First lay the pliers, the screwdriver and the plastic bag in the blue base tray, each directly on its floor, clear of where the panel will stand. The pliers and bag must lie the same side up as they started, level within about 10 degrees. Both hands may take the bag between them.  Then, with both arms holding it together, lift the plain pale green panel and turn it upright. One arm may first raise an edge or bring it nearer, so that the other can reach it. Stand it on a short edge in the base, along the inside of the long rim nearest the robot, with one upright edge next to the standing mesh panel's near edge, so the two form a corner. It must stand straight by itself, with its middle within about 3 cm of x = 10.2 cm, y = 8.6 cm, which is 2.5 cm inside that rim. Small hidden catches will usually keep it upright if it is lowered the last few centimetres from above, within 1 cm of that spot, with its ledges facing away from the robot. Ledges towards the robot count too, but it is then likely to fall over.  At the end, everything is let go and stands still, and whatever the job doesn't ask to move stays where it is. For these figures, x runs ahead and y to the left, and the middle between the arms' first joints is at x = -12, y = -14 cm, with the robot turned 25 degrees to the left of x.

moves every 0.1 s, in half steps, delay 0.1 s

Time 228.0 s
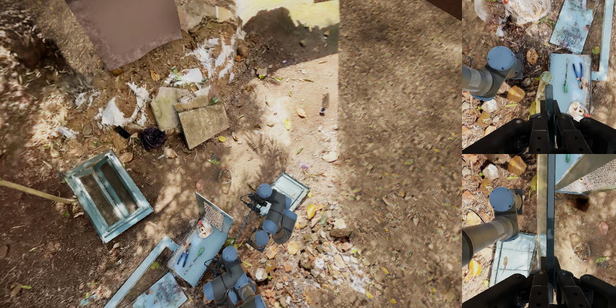C566 R538885331494600500415494552008 L479899235479595476415494552007

R486508474492502502492 L477492478494500501492
R486508474492502502492 L477492478492502502492
R486508471492500502492 L477492478492502502492
R486506471492502502492 L476490477492502502492
R486506474492502502492 L477490478494502501492
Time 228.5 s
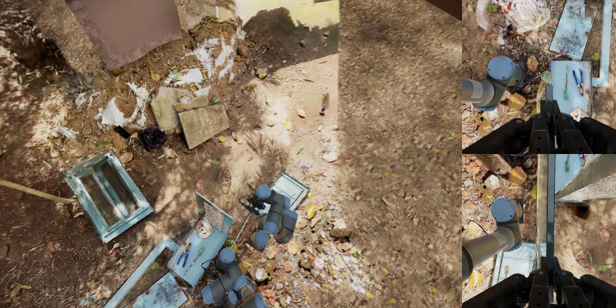C566 R534886325491599494415496553008 L474897229478593472415496553007

R486508474492502502492 L475492479494502501492
R490506482 L485494485
R491504480494500501492 L484494484496500500492
R489502479495502503492 L484492484496500500492
R485504472492502502492 L476490477494502501492
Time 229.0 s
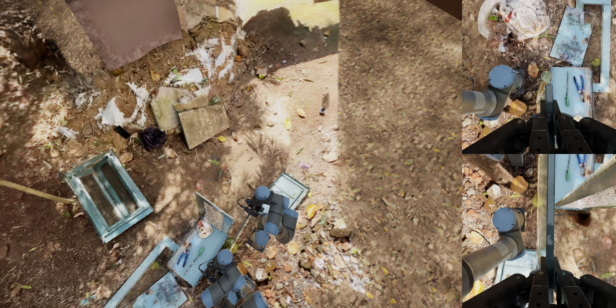C566 R531887321490599490416497554008 L470895225477592469416497554007

R485504472493502504492 L479490477494502501492
R485504472492500502492 L477492478494502501492
R485504472492500502492 L477490478494500501492
R485504472492502502492 L477490478494502501492
R485504472492502502492 L476490477494502501492
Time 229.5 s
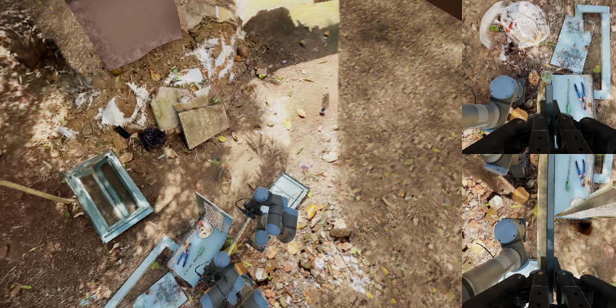C566 R527888314488598484417498555008 L465892219475590465417498555007

R492504481 L485496485
R489502481496500502492 L483494486496500502492
R489500481495500503492 L482492484495500503492
R483498473493500504492 L477488478495500503492
R485500472492502502492 L479488477494502501492
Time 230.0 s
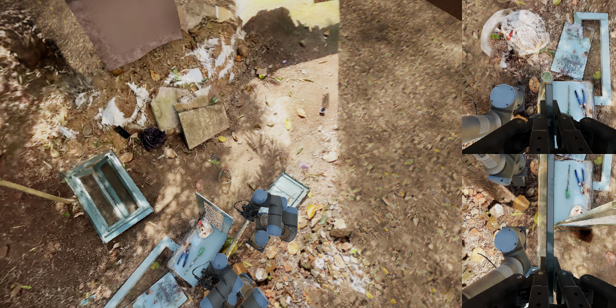C566 R525888310485597481417499556008 L462891215474589463417499556007

R485500472494502501492 L476488477
R485500472492502502492 L476490477494502501492
R483498473493500504492 L476490477
R485500472493502504492 L479490477493500504492
R490500482 L483494486
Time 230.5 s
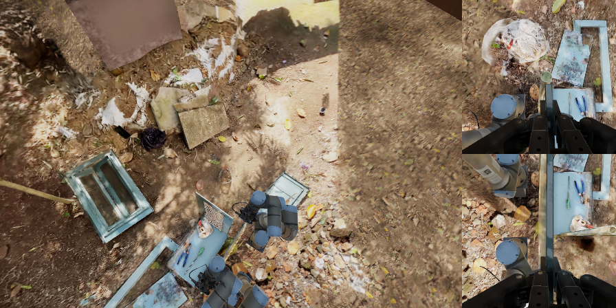C566 R520888303483595475418500557008 L457888209472587460418500557007

R490498482496500500492 L483492486
R488496482494500501492 L481492485497500499492
R482496476492500502492 L475488479496500500492
R480496477493502504492 L475486479495502503492
R482496476495500503492 L475486479495502503492
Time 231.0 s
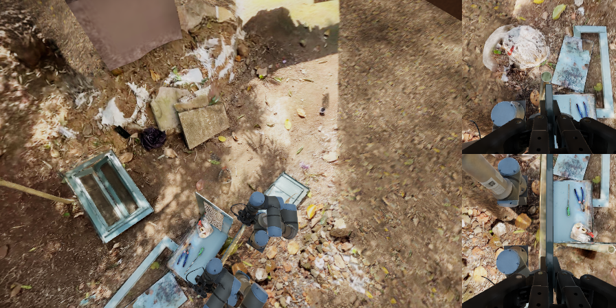C566 R517887299481594472418501557008 L453886206471586457418501557007

R482494476495500503492 L475486479495502503492
R482496476493500504492 L475488479494500501492
R482494476493502504492 L474488478
R489498483 L483492486
R486494487496500502492 L480492488496500502492
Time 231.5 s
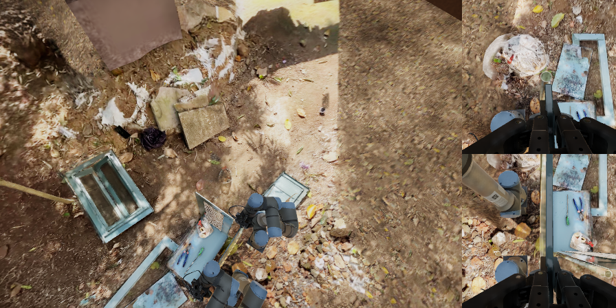C566 R513886294478592467418501557008 L448883201470584455418501557007

R483494489496500502492 L476490490
R475490484495500503492 L467486486495500503492
R475492484495500503492 L470486487
R475492484493500504492 L468486488495500503492
R475492484493500504492 L469486485495500503492
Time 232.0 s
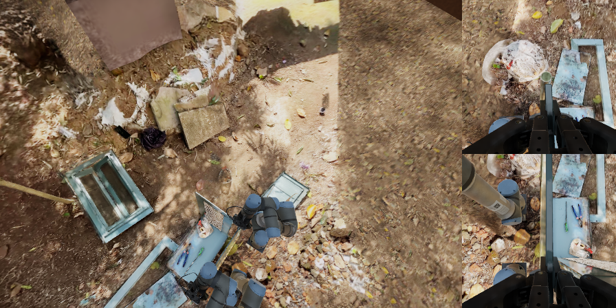C566 R508884291476590464418501557008 L444880198468582453418501557007

R474492485493502504492 L467486486495500503492
R474492485495500503492 L469486485495500503492
R484496491 L477490492
R484494495497500499492 L476490497
R479492500496500502492 L471492502
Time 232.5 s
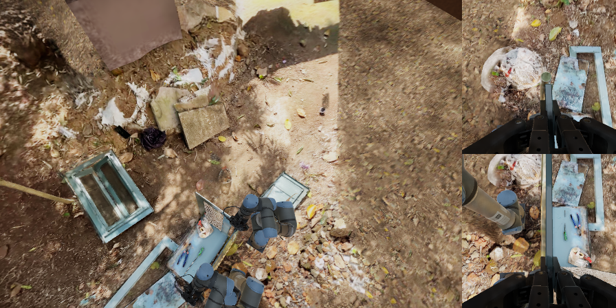C566 R503883288473588461418501557008 L438877195466580451418501557007

R470490500495500503492 L464488501496500502492
R469490501 L464488501
R469490501495502503492 L464488501
R469488501 L464488501496500502492
R470490500496500505492 L465488503
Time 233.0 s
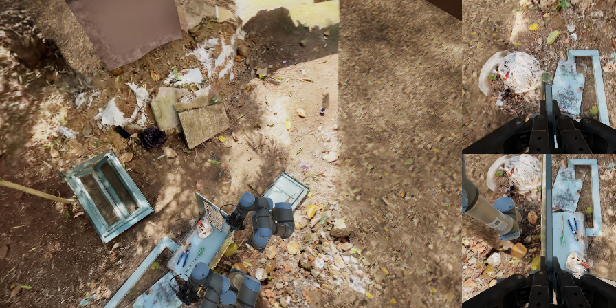C566 R497880288471586458418501558008 L432875195465579450418501557007

R470490500497500504492 L466488500
R481494499 L476492502
R482496505 L478496505498500501492
R483494507498500501492 L480496509
R480494509 L476496511
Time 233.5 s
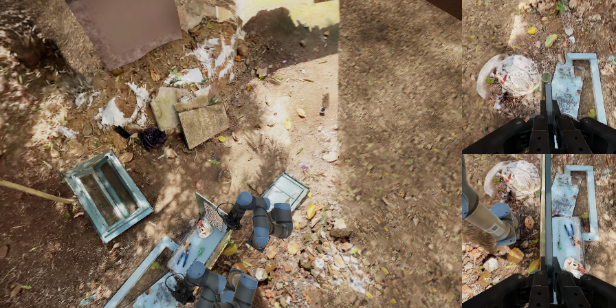C566 R491878289469585457419500558008 L426873196464578448418501558007

R483496507496500502492 L478496510
R483496507 L478496510498500501492
R485496506 L481496508
R485496506 L481496506
R489496506 L485498506
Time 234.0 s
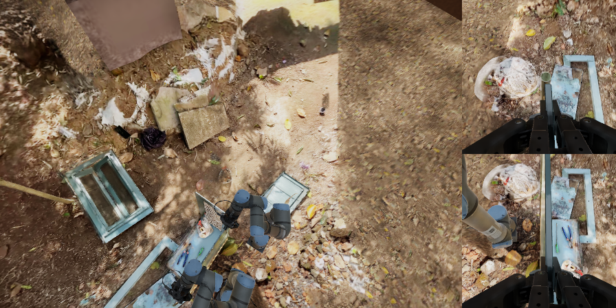C566 R487877290468584456419500558008 L422872198464577448418500558007

R489498506498500501492 L485500506
R491498505 L487498505
R493498504 L487498505
R493498504 L487498505
R495498503 L489500504498500501492
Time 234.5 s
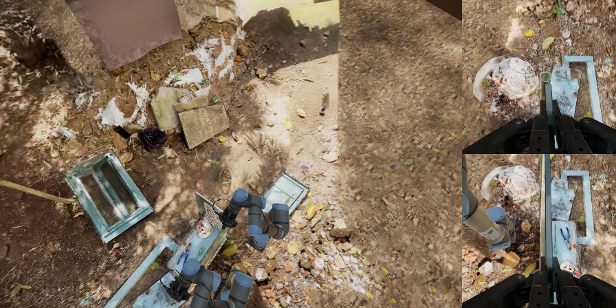C566 R485877291468583455418500558008 L420871199464577448418500558007

R495498503498500501492 L489500504
R496498502 L490500503
R495500503 L490500503
R496500502 L490500503
R495500503 L490498503
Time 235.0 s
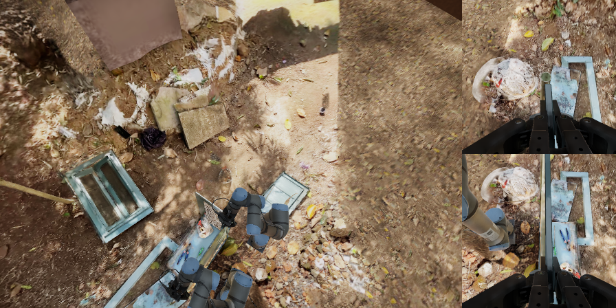C566 R483877292467583455418500558008 L419871199463577448418500558007

R496498502 L490498503
R496498502 L490498503
R496498502 L491500505
R496500502 L493500504
R496500502 L492500502
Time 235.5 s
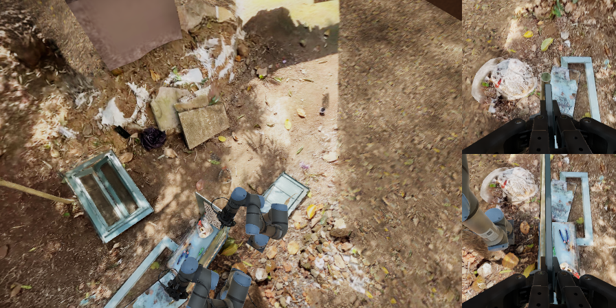C566 R482876293467583455419499558008 L418870200463577448418500558007

R496500502 L492500502
R495500503 L490500503
L493500504
L495502503
L496502502
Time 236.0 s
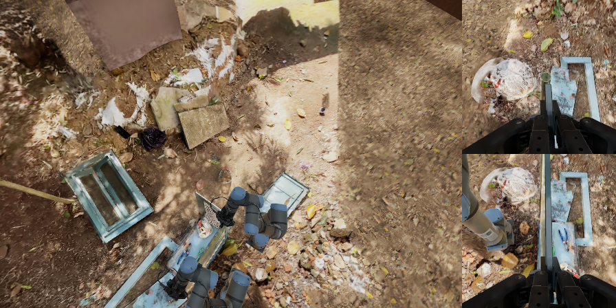C566 R481876293467583455418499558008 L417870200463577448418500558007

L496502500
L496500500
L496500500
L496500502
L496502502
L496502500
L496502500
L496500500
L496500500
L496500500
L496502500
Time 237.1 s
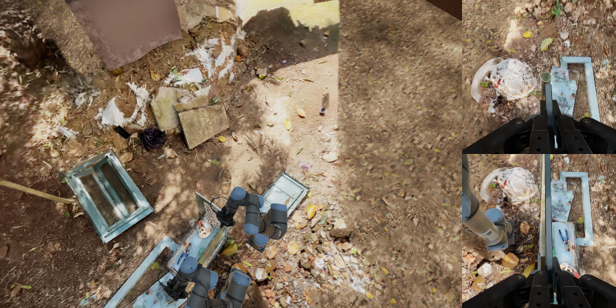C566 R481876293467583454419500558008 L417870200463577448418500558007

L496502500
R506502506 L499504507
R509504513 L505506513
R512506514 L507508517
R511506512 L506508515
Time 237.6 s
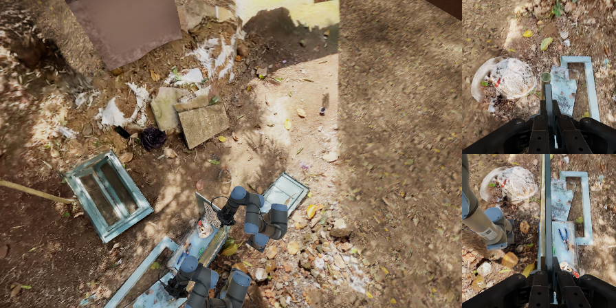C566 R483877295467583455419499558008 L418871202463577448418500558007

R511506512 L503508514
R511506512 L503508514
R509504509 L502508512
R506508506 L499508507
R504510503 L497512504
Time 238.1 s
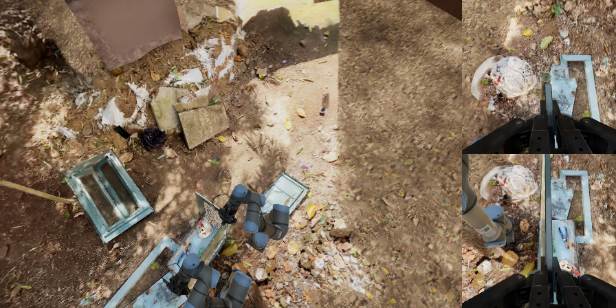C566 R484878297467583455419500558008 L419872205463577448418500558007

R502512499 L496512502
R502508499 L496510502
R500506500 L496508502
R500506500 L496508500
R500508500 L496508500
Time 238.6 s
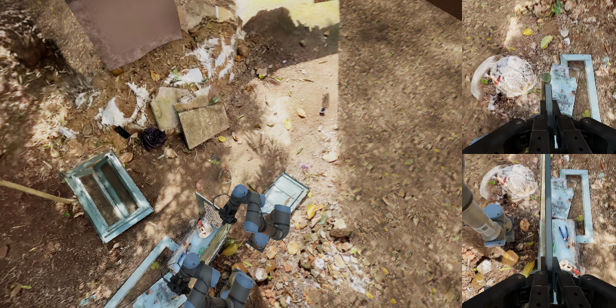C566 R484880297468583455419500558008 L419875205463577448418500558007

R500508500 L496508500
R502506499 L496506500
R502504499 L496506500
R502504499 L496506500
R502506499 L496508500
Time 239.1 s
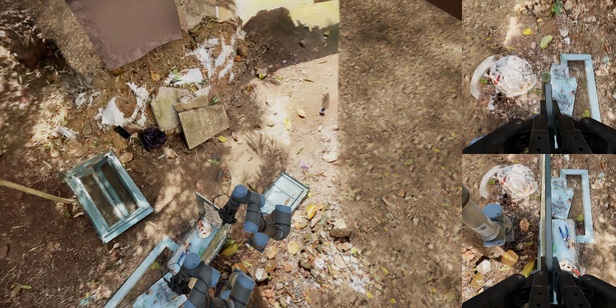C566 R484881297467583455418500558008 L419876205463577448418500558007

R502506499 L496506500
R502506499 L496506500
R500506500 L496506500
L496504500
R500504500 L496504500
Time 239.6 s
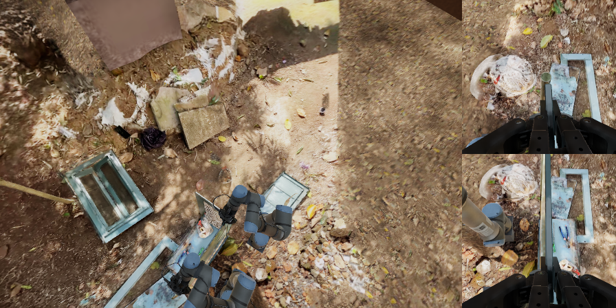C566 R484882297467583455418500558008 L419877205463577448418500558007

R502504499 L497504499
R502506499 L497506499
L497504499
L496504500
R500502500 L496504500
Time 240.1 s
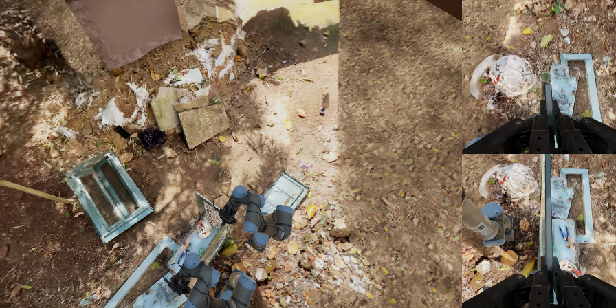C566 R484883297467583455418500558008 L419878205463577448418500558007

R500502500498500501540 L496504500498500501540
R502502499498500501540 L496502500498500501540
R502500499500500500540 L496500500498500501540
R501500497500500500540 L496502502500500500540
R500500500500500500540 L496502502500500500540
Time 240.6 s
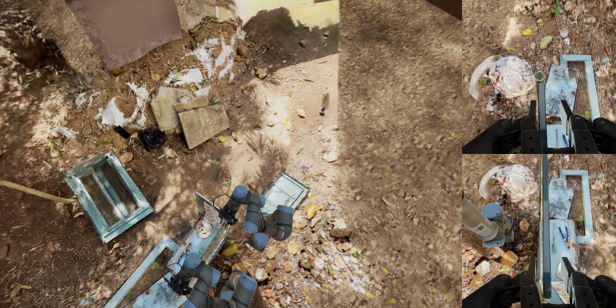C566 R484883297467583454418499558038 L419878205462576447418500558036

R500502500500500500540 L496502502500500500540
R500502500500500500529 L496504502499500498533
R500502500499500498516 L496504502499500498521
L496504502499500498509
hold
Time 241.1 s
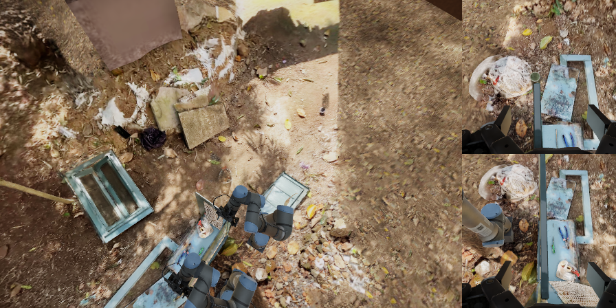C566 R484883297467582454418499558087 L419878205462576447418499558087

hold
hold
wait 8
R503490505502500504500 L504490507502500504500
R506480511506500506500 L508482514506500506500
R507472517507500508500 L511474519507500508500
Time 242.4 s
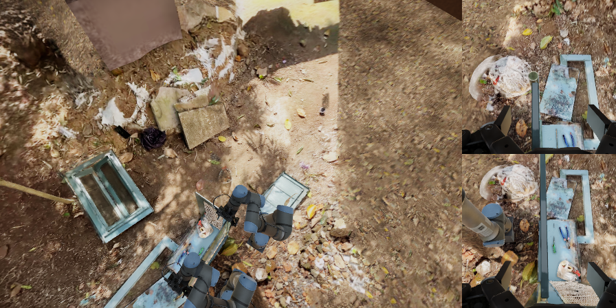C566 R485882298466582455418498558087 L419877206461576448418498558087

R507472517507500508500 L510474518507500508500
R507472517505500509500 L508474519505500509500
R513474511507500510500 L514476513506500511500
R519476510508500511500 L519478510507500510500
R523476505508500511500 L524478507508500511500
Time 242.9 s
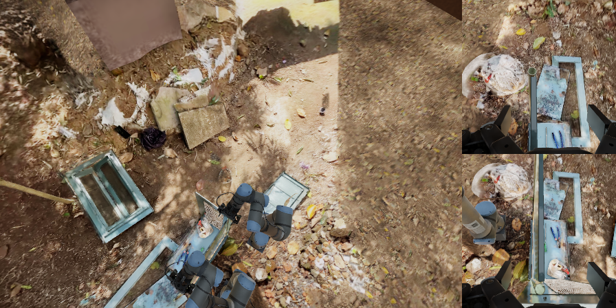C566 R487876301461582459419490558087 L422872210456576452419490557087

R524474507507500512500 L524476507508500511500
R521476505506500511500 L524480507507500510500
R519484501507500508500 L521486500507500508500
R518490495506500506500 L518492495504500507500
R519494492503500505500 L516496491503500505500
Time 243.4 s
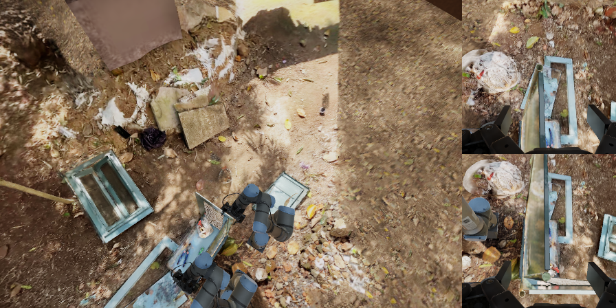C566 R491873302455581463420482557087 L426868211451575455420482557087

R514494492503500505500 L514494492
R514494492 L512496493504500503500
R511496494 L511498496
R511496496502500504500 L511498496502500504500
R511496494 L510498497502500504500
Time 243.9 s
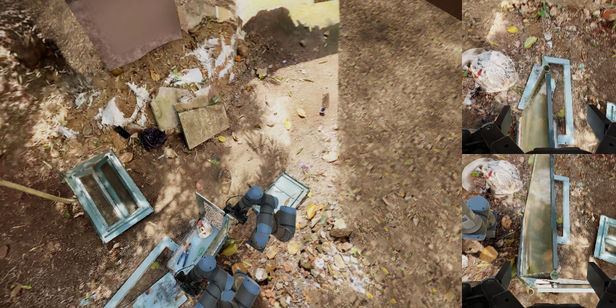C566 R494872300453581464420479556087 L429867209449575457420479556087

R511496494 L511496494
R509498495501500502500 L509496495
R508498498 L507498496
R505496497502500504500 L507498496502500504500
R505496497 L507498496
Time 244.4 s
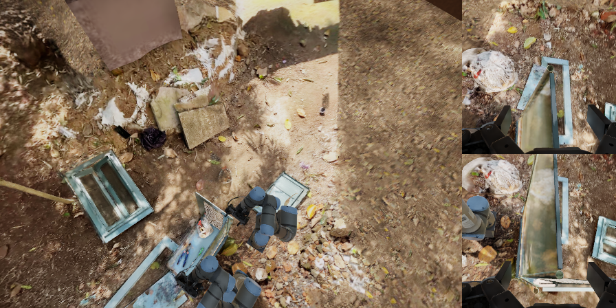C566 R496871299452580465421477556087 L431867208448574457421477556087

R505496497 L507498496
R506498499 L505498497
R506498499501500502500 L505498497
R507498496 L505498497503500501500
R507498496 L507498496
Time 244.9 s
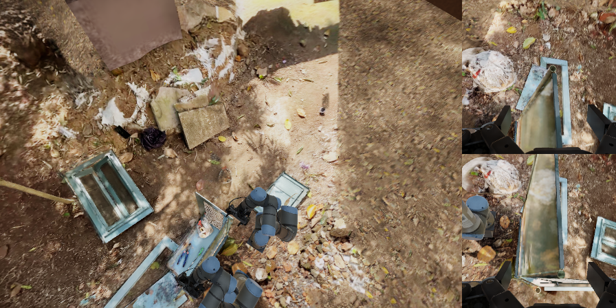C566 R497871299451580465421475556087 L432867208447574458421476556087

R507498496501500502500 L507498496
R505498497 L505498497
R505498497 L505498497501500502500
R505498497501500502500 L505498497
R505498497 L504500498
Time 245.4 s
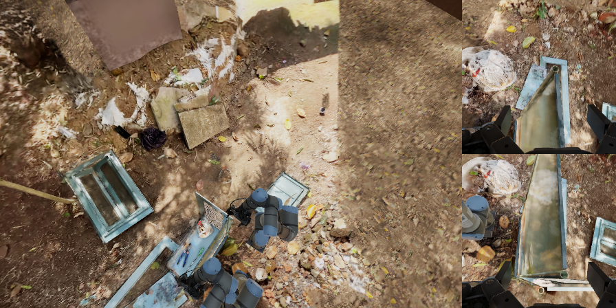C566 R498871298450580466421475556087 L433866207447574459421474556087

hold
hold
hold
hold
hold
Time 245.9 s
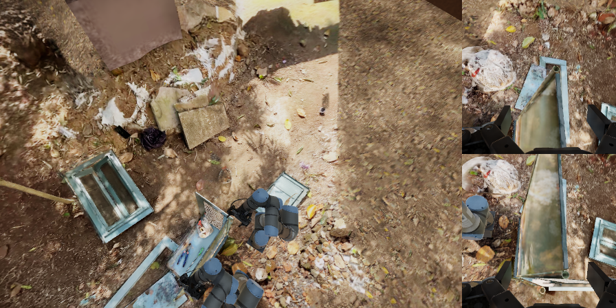C566 R498871298450579466421474556087 L433866207447574459421474556087

hold
hold
hold
hold
hold
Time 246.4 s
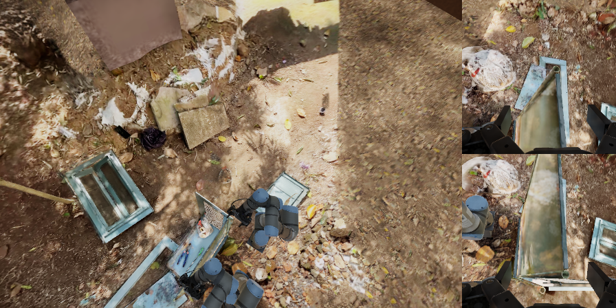C566 R498871298450579466421474556087 L433866207447574459421474556087

hold
hold
hold
hold
hold
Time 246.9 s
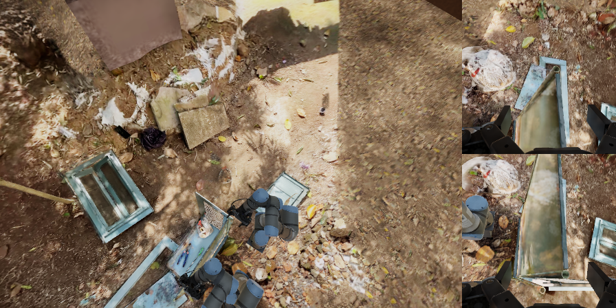C566 R498871298450579466421474556087 L433866207447574459421474556087

done
